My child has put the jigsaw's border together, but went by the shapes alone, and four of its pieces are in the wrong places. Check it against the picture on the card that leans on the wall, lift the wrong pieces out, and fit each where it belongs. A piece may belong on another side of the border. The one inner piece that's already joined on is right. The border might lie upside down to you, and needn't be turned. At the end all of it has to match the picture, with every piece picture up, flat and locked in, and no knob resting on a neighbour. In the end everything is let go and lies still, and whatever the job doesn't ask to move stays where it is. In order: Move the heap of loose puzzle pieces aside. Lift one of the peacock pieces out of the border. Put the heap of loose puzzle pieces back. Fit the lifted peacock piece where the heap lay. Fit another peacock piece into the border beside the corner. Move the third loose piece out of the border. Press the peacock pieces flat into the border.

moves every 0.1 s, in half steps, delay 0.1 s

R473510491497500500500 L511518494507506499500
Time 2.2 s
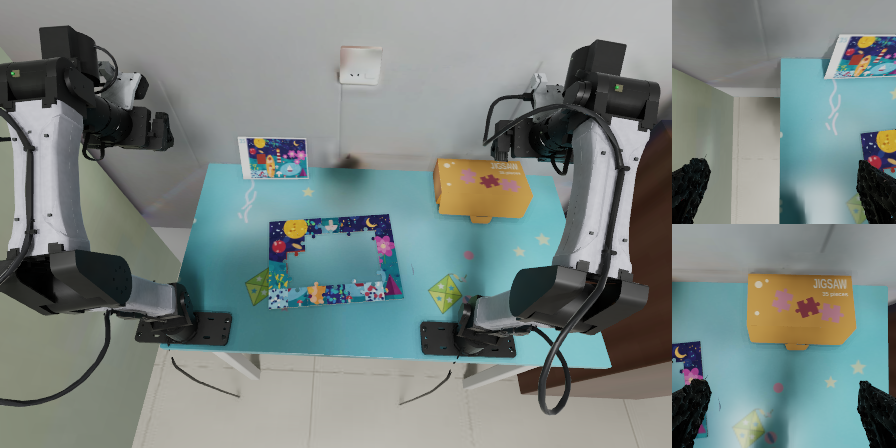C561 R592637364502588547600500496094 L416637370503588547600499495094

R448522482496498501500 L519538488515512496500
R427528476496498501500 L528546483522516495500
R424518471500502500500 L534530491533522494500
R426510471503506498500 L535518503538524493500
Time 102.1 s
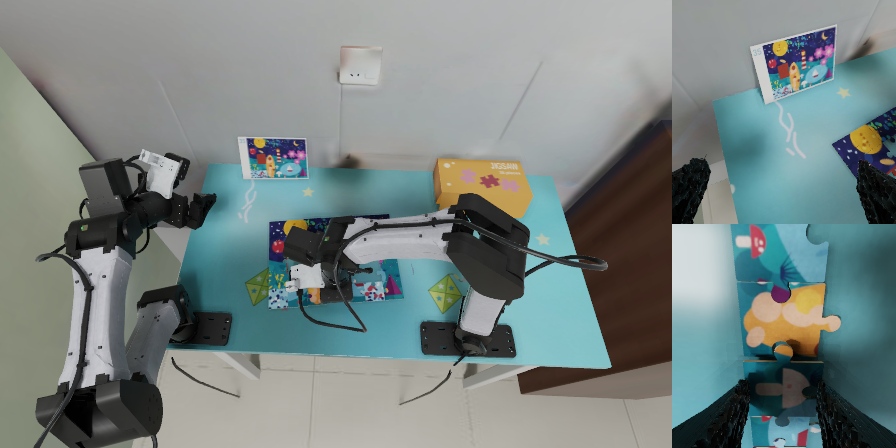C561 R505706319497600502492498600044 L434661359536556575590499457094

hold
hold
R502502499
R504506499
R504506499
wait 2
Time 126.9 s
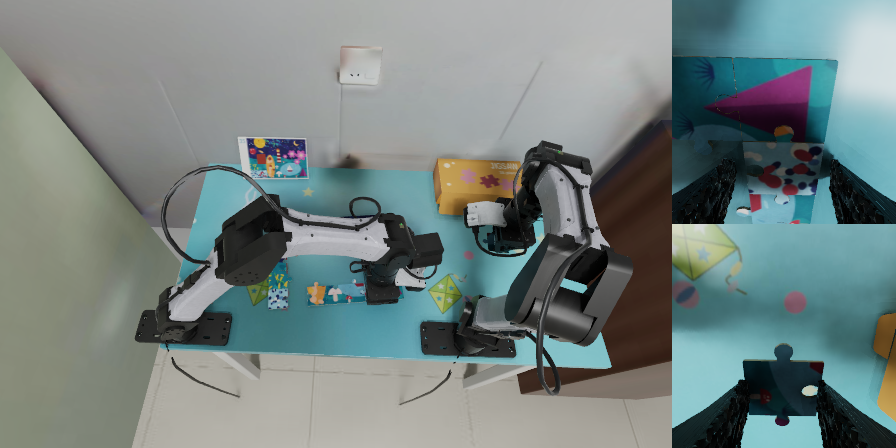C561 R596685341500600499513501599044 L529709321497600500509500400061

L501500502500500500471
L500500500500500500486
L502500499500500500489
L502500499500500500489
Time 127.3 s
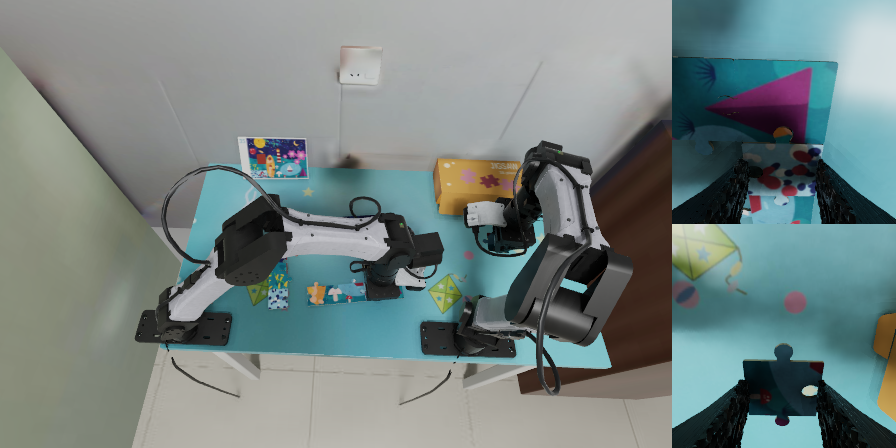C561 R596685341500600499513501599044 L529709321497600500509500400044

L502500499500500500489
L504480499501500494490
L508462501501500489490
L514438502502500483490
L517412502504500476490
L490396497504498479490
L463382491504498482490
L417392482501496489490
L381416472500494497490
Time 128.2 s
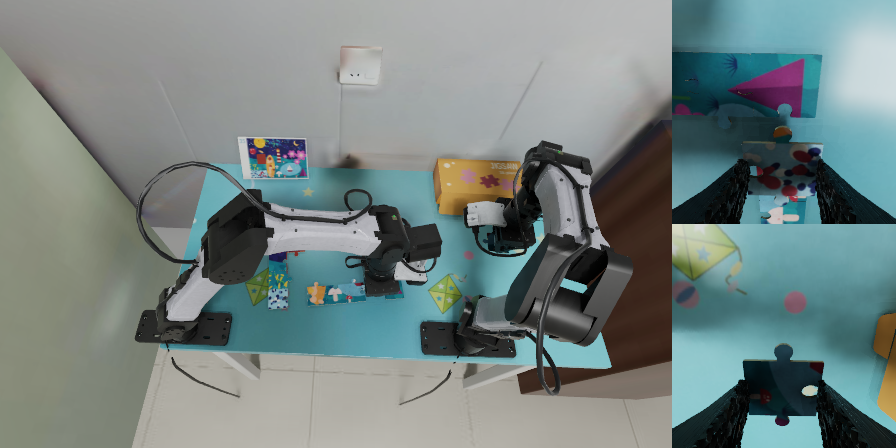C561 R596685341500600499513501599044 L528699321504600501509501400044

L360438468500492503490
L358448469500490503490
L358454469500490500490
L357462470500490500490
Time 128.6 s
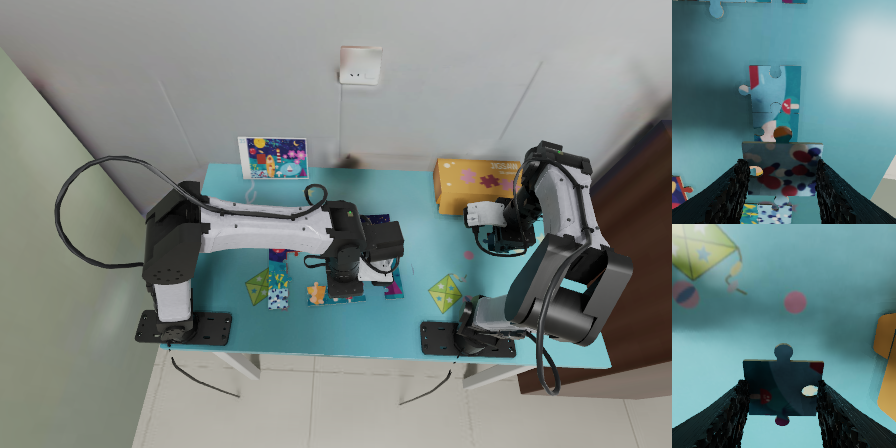C561 R596685341500600499513501599044 L508692317502600501510501401044

L375484477500490500490
L394504485498490501490
L433530499500494503490
L467546510500498500490
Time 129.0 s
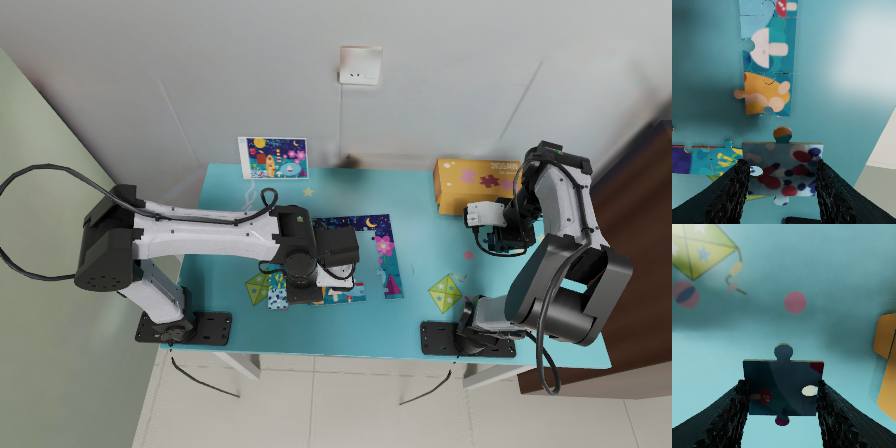C561 R596685341500600499513501599044 L489691313499600500512500401044

L496542514502502493490
L506540513503504490490
L505532509502504493490
L503526508501504494490
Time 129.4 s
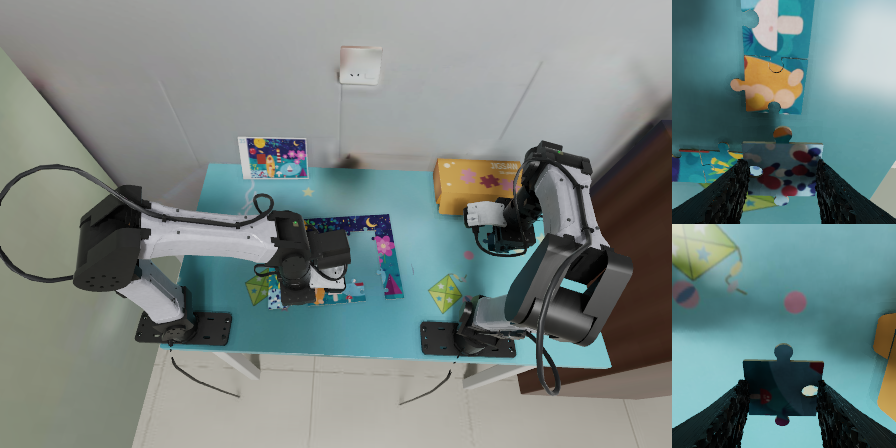C561 R596685341500600499513501599044 L487698315499600500513500401044

L502516506501504494490
L498508501
L494504499
L493502498
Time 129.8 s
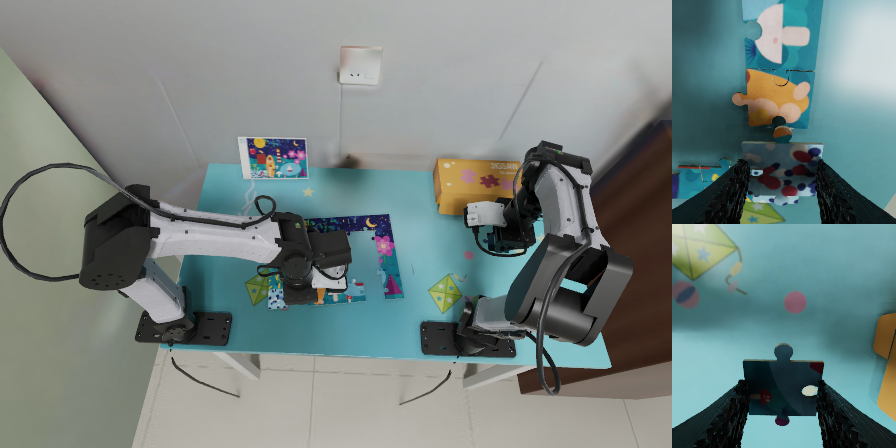C561 R596685341500600499513501599044 L488700316501600500511500401044

L490502497
L490502497
L489502496
L489502496
L490502497
L490502497
L489502496
L489502496
L490502497
L489502496
L490502497
L489502496
L489502496
L490502497
L489502496
L489502496
L489502496
L489502496
L489502496
L493500498
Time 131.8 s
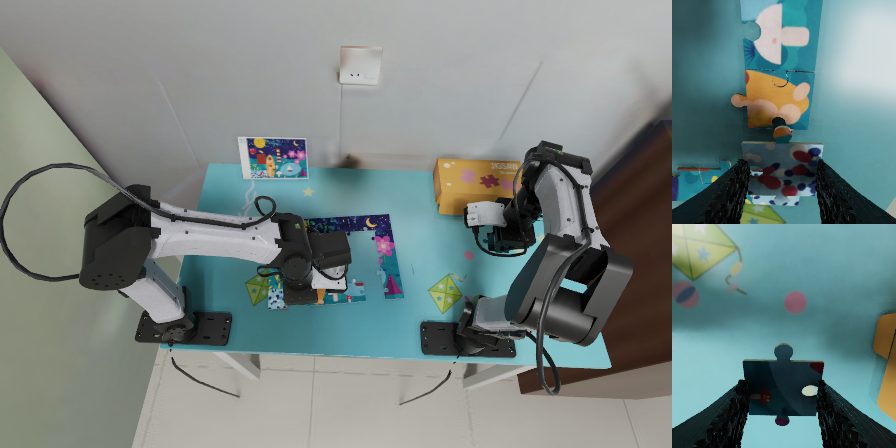C561 R596685341500600499513501599044 L488701316500600500511500401044

L499494498
L503492500
L503492500
L501498502
L501504504502504493490
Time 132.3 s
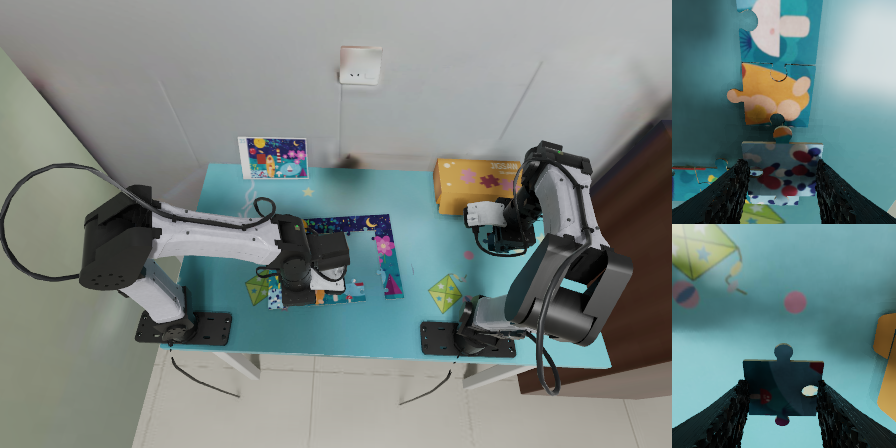C561 R596685341500600499513501599044 L487702316500600500511500401044

L501506504502504493490
L502506506502506493490
L507504509503506490490
L507504509503506490490
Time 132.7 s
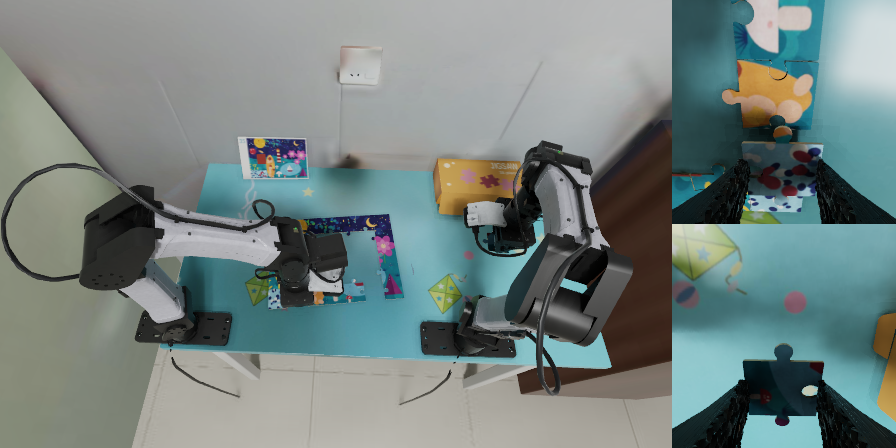C561 R596685341500600499513501599044 L486704316500600500509500400044

L505500506501504492490
L507494505502502493490
L507492502502502493490
L507490502501500494490
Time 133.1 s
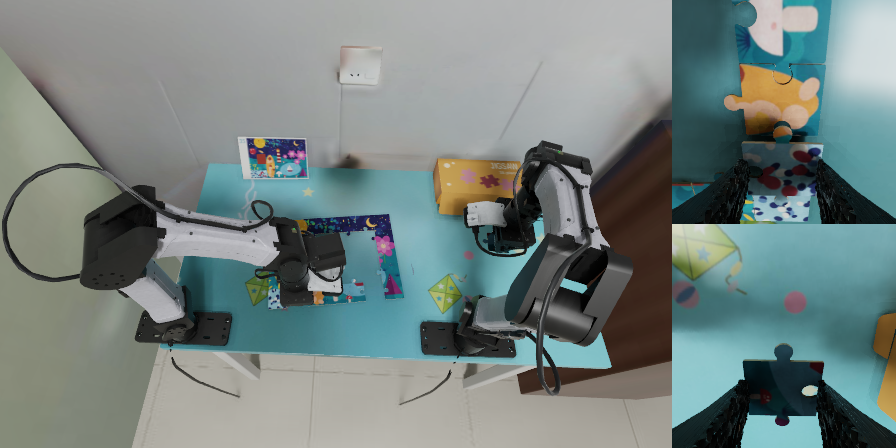C561 R596685341500600499513501599044 L486706317501600500507500400044

L504490502
L503490500
L503490500
L503490500
L504490502
L503490500
L503490500
L503490500
L503492500
L503492500
L503492500
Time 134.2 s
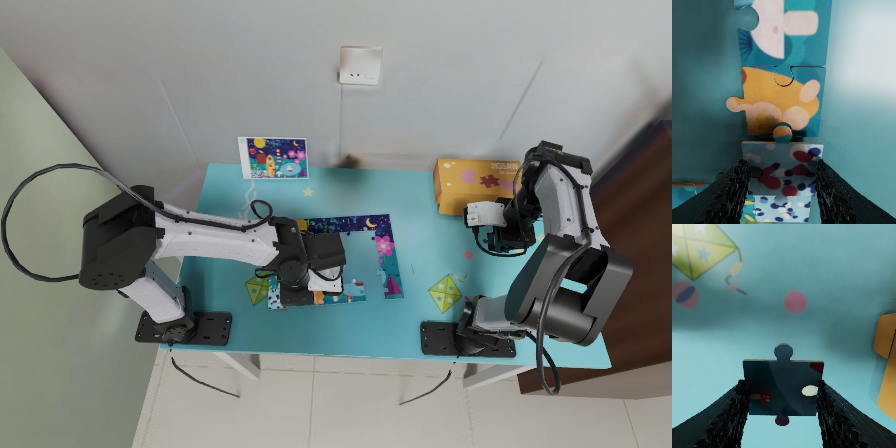C561 R596685341500600499513501599044 L486705317502600501507501400044

L503494500
L503496500
L503496500
L503496500
L503496500
L503496500
L503496500
L501496502
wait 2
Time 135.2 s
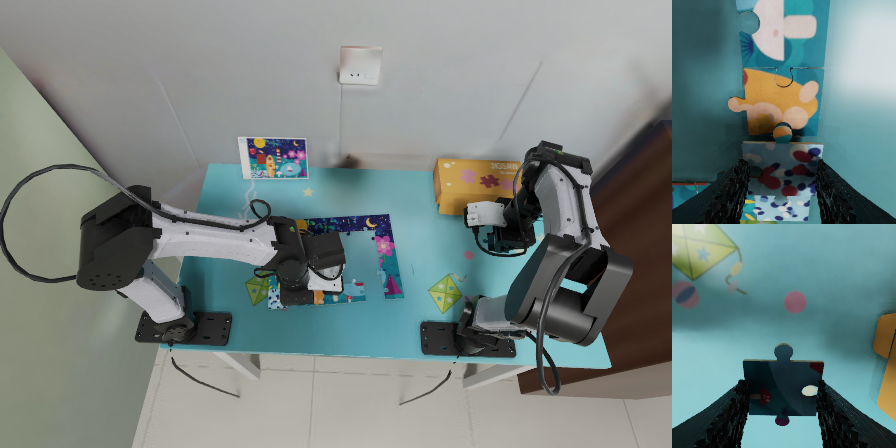C561 R596685341500600499513501599044 L487705317503600501507500400044

hold
hold
hold
L500500500500498500490
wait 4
L499500498500498503490
L498502497499498506490
L498506497499498506490
L495510497499498508490
L495514497497498510490
L492518496497498512490
L491520495497498512490
L491520495497498512490
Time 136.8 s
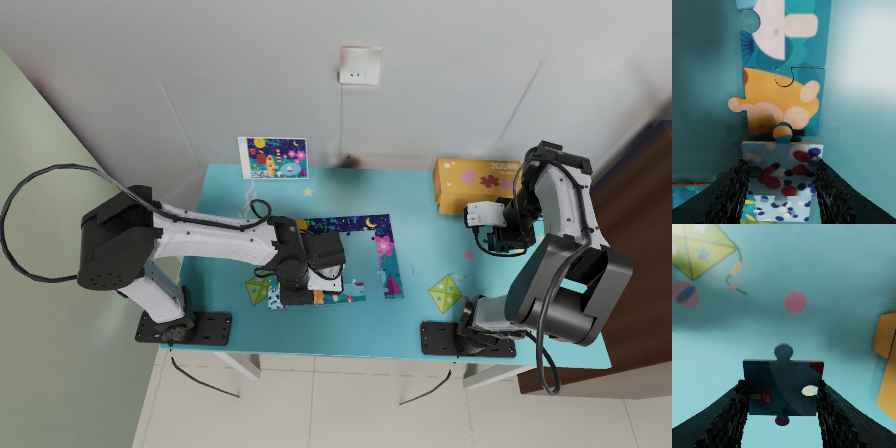C561 R596685341500600499513501599044 L486705317503600500507500400044

L492518496497498512490
L492518496497498512490
L492518496497498512490
L492516496499498511490
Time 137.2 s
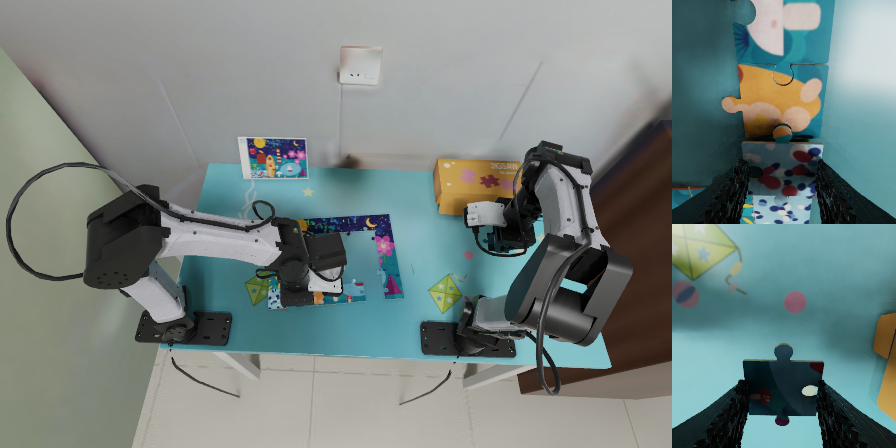C561 R596685341500600499513501599044 L486707317500600500507500400044

L488518494497498512490
L484520492498498514490
L471528490495498519490
L460534488494498525490
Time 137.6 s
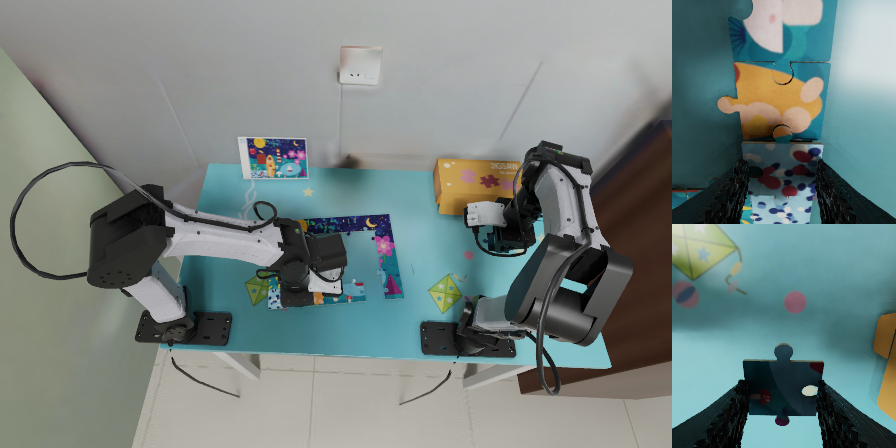C561 R596685341500600499513501599044 L486708317499600499507499400044

L446542484494498531490
L433546479492498535490
L427548479491498537490
L421552478491498540490
L423550477491498540490
L424550478491498537490
L450534486495498527490
L474522493497498515490
L488514497499498508490
L497508500500498503490
L497508500
L496508498
L496508498501498504519
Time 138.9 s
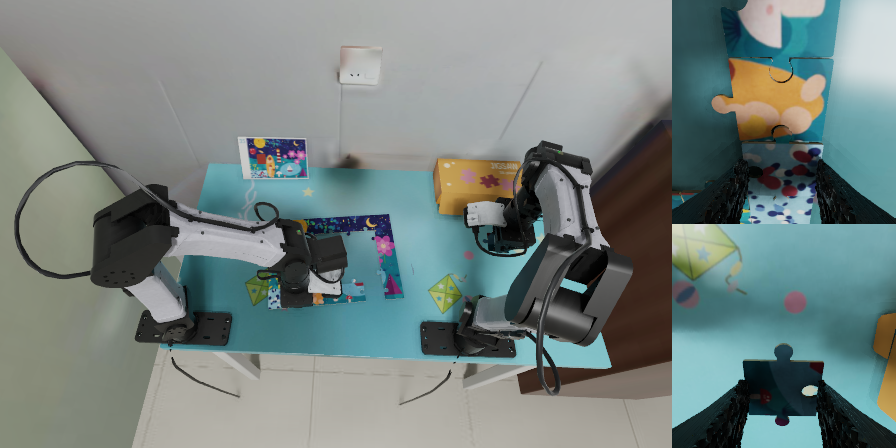C561 R596685341500600499513501599044 L485709317497600499507499400044

L496508498501498504519
L496508498501498504513
L496508498
L494508499
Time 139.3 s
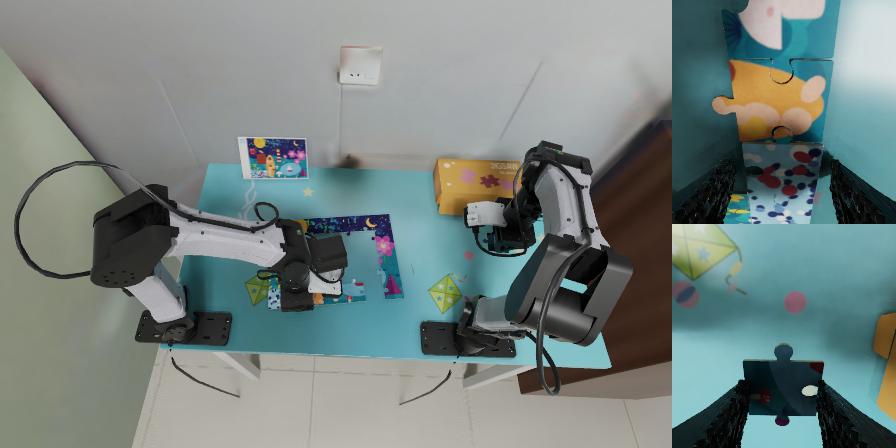C561 R596685341500600499513501599044 L485709317498600499508499400062

L494508499
L494508499
L496508498
L494508499
L494508499
L494508499
L494508499
L494508499
L494508499
L496508501
L496508501
L496506501
L496506501
L505496503502500499500
L515486506502500496500
L519472508504500489500
L523458507505500483500
L527446509507500477500
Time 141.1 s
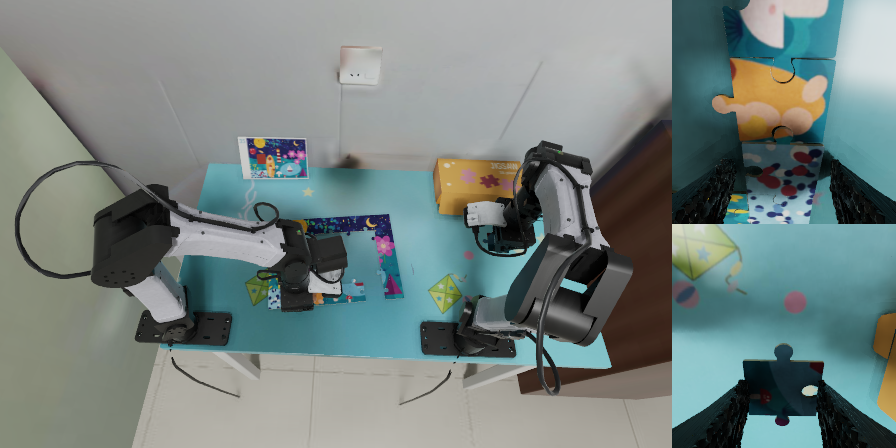C561 R596685341500600499513501599044 L485708317498600499509499400062

L530438509507500474500
L526422495504496486500
L521410478502492499500
L517418474498490507500
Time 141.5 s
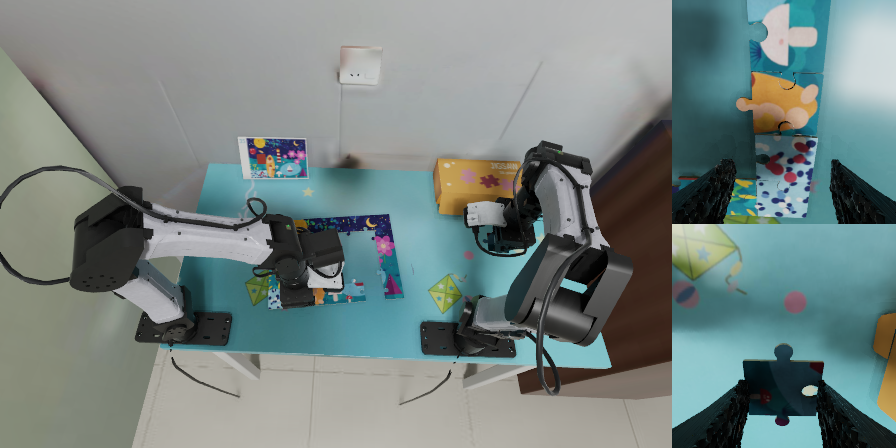C561 R596685341500600499513501599044 L489701317507600502510501400062

L505436473497490512500
L489488489497494515500
L484526500497498515500
L489540506497502512500
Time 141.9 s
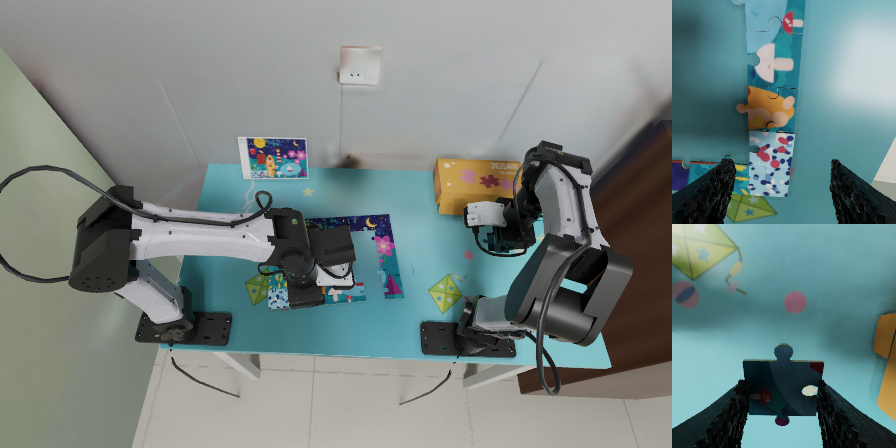C561 R596685341500600499513501599044 L492694314506600501513500401062

L492544509499504508500
L501534512
L507526512502506499500
L510516510502506499500
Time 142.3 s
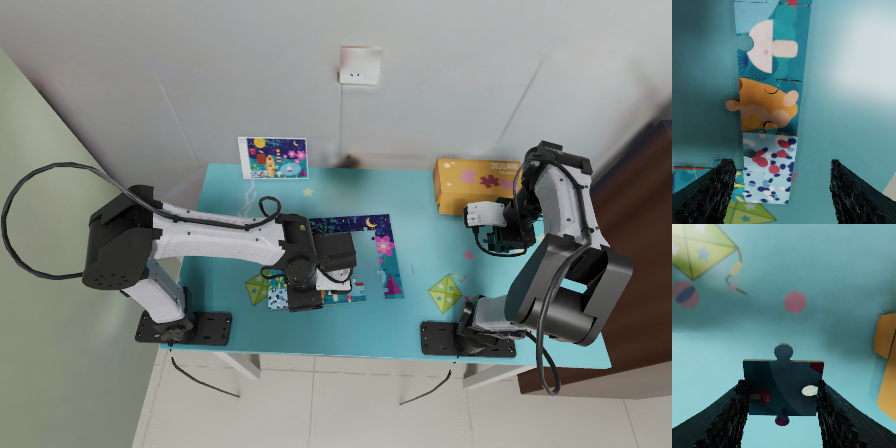C561 R596685341500600499513501599044 L490700315501600500513500401062

L506510508502506499500
L503506508
L502504506
L501504507
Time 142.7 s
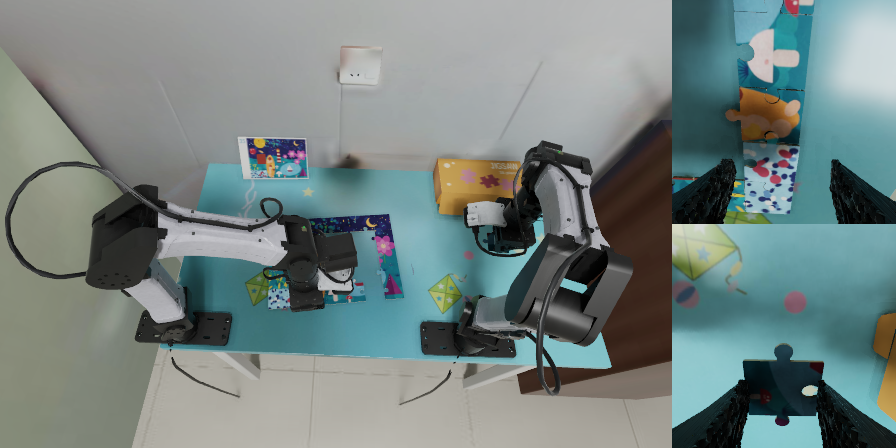C561 R596685341500600499513501599044 L491701315502600500513500401062

L501504507
L499504506
L499502506
L499504506
L499502506
L499502506
L499504506
L499504506
L499504506
L499502506
L499502506
L499502506
L499502506
